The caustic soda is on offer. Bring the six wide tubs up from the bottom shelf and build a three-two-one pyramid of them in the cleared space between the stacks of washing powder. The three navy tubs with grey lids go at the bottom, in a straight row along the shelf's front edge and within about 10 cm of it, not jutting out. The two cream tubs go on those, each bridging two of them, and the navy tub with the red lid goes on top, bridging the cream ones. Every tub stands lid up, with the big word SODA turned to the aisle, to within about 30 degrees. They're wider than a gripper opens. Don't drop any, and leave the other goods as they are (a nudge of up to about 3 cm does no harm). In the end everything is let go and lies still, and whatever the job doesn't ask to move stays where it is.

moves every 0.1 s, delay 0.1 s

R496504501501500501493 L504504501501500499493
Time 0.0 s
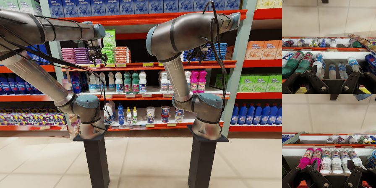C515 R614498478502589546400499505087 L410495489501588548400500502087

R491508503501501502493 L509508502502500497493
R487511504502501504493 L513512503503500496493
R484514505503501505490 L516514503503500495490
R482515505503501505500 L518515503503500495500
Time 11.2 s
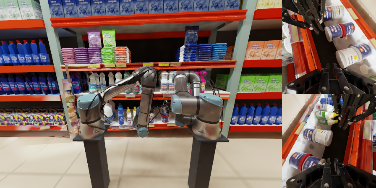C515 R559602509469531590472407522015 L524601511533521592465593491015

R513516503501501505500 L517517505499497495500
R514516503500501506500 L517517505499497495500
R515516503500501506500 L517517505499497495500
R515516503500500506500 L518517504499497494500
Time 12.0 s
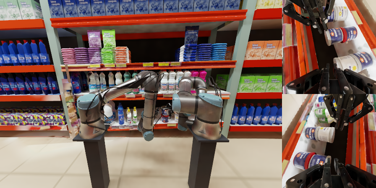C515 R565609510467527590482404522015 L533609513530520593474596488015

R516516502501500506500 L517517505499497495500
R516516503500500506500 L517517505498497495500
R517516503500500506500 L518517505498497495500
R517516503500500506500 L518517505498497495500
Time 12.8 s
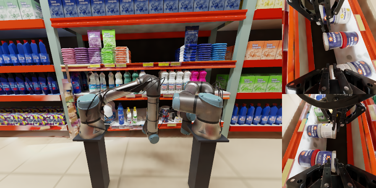C515 R573617512464523591491403521015 L541616516527520594483597484015

R515514502500500506500 L515515504499498495500
R513513502500500505500 L513513504499498496500
R512512502500500504500 L512512503499498497500
R512511501500500504500 L511511503499498497500
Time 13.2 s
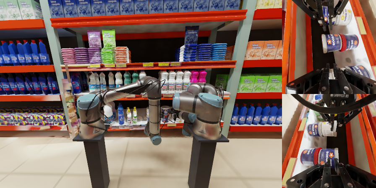C515 R577620512463521591496402521015 L545620517526520594487598483015

R511510501500500504500 L510510503499498497500
R510509501500500503500 L510509502499498497500
R509508501500500503500 L509509502499499498500
R508508501 L508508502499499498500
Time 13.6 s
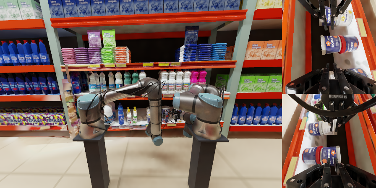C515 R580622512463520591499402521015 L547622517525520595490598482015

R507507501500499503500 L507507502
R507506501 L506507502499499498500
R506506501 L505506502
R505505501 L505506502
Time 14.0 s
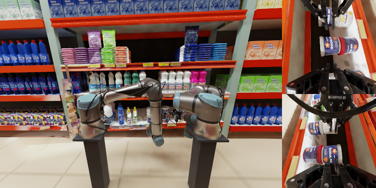C515 R581624513462519590501402521015 L549624518525520595492598481015

R505505500500500502500 L504505501
R504505500 L504505501499499499500
R504504500 L503504501
R504504500 L503504501
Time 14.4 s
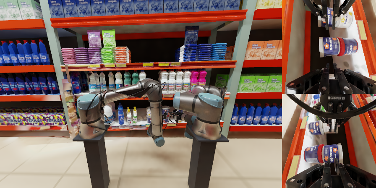C515 R583625513461519590502402521015 L551625518525521595493598481015

R504504500 L503504501
R503503500500500501500 L503504501500499499500
R503503500 L503504501
R503503501500500502500 L502504501
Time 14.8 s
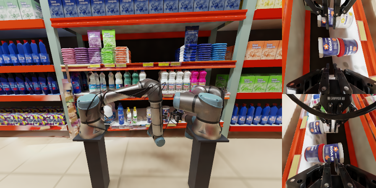C515 R583626513461518590502402521015 L551625518524521595493598480015

R503504501 L503504501
R503504501 L503504501500499499500
R503504500 L503504501
R503504500 L503504500
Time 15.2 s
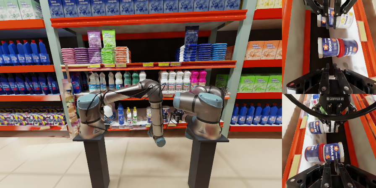C515 R584626513461518590504402521015 L552626519524521595494598480015

R503503500 L502503500
R502502500 L501502500
hold
hold
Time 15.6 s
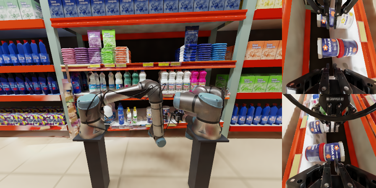C515 R585627513461518590504402521015 L553627519523521595495598480015

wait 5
R503499505500501499500 L503500501499502498500
R506499510500502498500 L506499502499503497500
R509498515500504497500 L508499503499504495500
R511497519500505496500 L509498504499505495500
R513496521500505495500 L510498504499505495500
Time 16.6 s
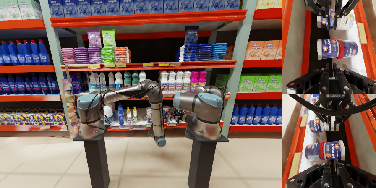C515 R586627515463518591503402521015 L554627519526521594497598479015

R511496519500505495500 L509498503500505496500
R511496519500505495500 L510498503500505495500
R511496520501505495500 L510498503500505495500
R511496521501505495500 L511498504500505495500
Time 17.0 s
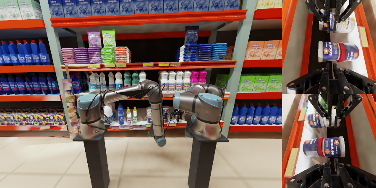C515 R589627519467520592500402521015 L556626520530520593500598479015

R510496520501505495500 L511498504500505495500
R509496520501504496500 L510498506501505496500
R507496521501504496500 L509499508501504496500
R504497522501503497500 L505500512501503497500
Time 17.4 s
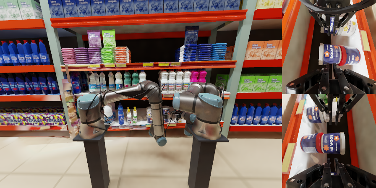C515 R591626524472521594497402521015 L559626521535519592503598479015

R500498524500502498500 L502500516501502498500
R498499524 L500501520
R496499523 L498501520
R496499523 L497501521
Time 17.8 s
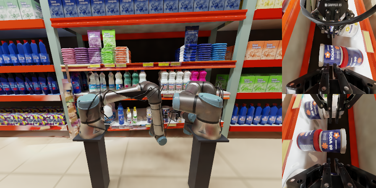C515 R592626529474521594496402521015 L560626524537517591504598480015

R495499522 L497501521
R495499521 L496501520
R495499520 L496501519
R495499518 L496500518
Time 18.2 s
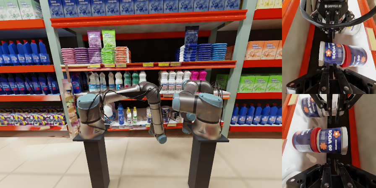C515 R591627534474521594496402521015 L559626529537517591504598480015

R496499514 L497500514
R497498513 L498500513
R497498512 L498500512
R497498511 L498500511
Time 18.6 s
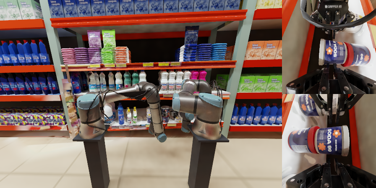C515 R590627538474521594496402521015 L558627532537517591504598480015

R498498510 L498500510
R498498509 L498500509
R498498509 L498500508
R498498509 L498500508
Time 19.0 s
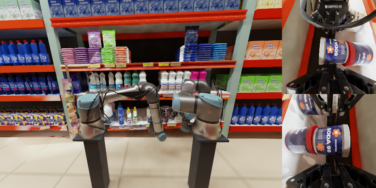C515 R589627540474521594496402521015 L558627535537517591504598480015

R498498508 L498500508
R497497507 L499500507
R497497506 L500500506
R496497505 L501499506
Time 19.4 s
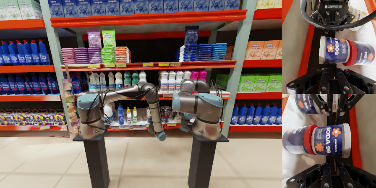C515 R589627542474521594496402521015 L558627536537517591504598480015

R496497504 L502499505
R496497502 L502499504
R496497501 L503499502
R496497500 L503499502
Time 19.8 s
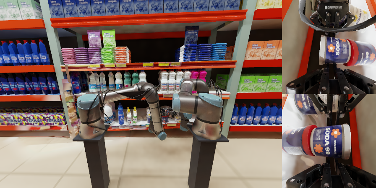C515 R588627543474521594496402521015 L558626537537517591504598480015

R496496500 L504499501
R496496500 L504499501
R496496499 L504499501
R496497499 L504499501
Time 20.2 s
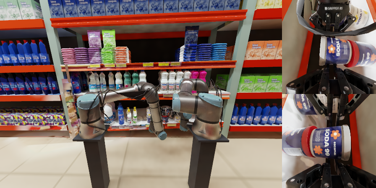C515 R587626542474521594496402521015 L559626538537517591504598480015

R496497499 L504499500
R495497499 L504499500
R494497499 L505499500
R494497499 L505499499
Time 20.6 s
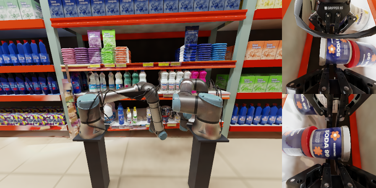C515 R587626542475521594496402521015 L559626538537517591504598480015

R494497499 L505499499
R494497499 L505499499
R494497499 L505499498
R494497499 L504499498
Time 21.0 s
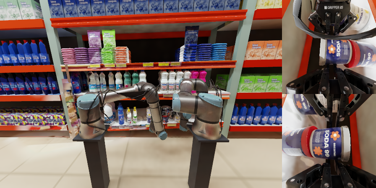C515 R587626542476522595496402521015 L559626538536517592504598480015

R494497499 L504499498
R494497499 L504499498
R494497499 L504499498
R494492497 L502494495
R493487494 L500489492
R491486490 L497488487
R489487486501497500500 L496486484500500499500
R487490483501497500500 L494489481
R486493481501497500500 L493492479500499499500
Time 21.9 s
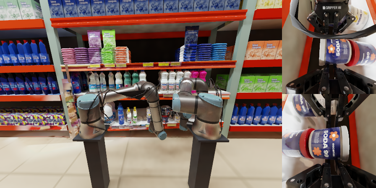C515 R585624540475521594496402521015 L558625536536517591504598480015

R486496480501497500500 L492495478
R486498479 L492496477500498499500
R486500479 L492497477
R486500480500497500500 L492497478
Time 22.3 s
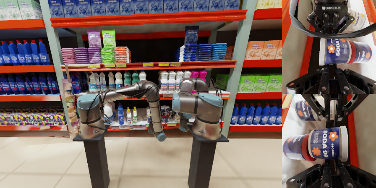C515 R583623536473521594495402520015 L555624531535517592504598480015

R486500479 L492496479
R486499479 L492496479500499500500
R486498479 L492494479
R486496479 L492493479
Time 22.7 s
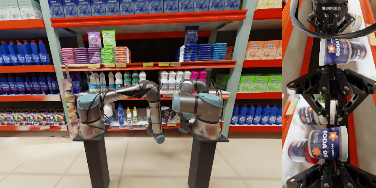C515 R580623531472521594495402520015 L553624526534517592505598480015

R486494479 L492491480
R487491479 L492489480499500499500
R485486477499498500500 L490484478
R484482475 L489480476
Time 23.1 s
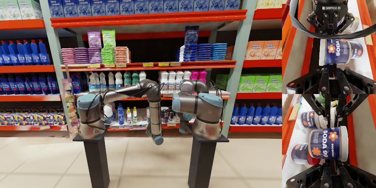C515 R578622527471521594495402520015 L550623521533518593504598480015

R479474469 L484471469
R475465464 L480464463500499499500
R469458458501498500500 L473457457
R463453455501497500500 L467452453501498500500
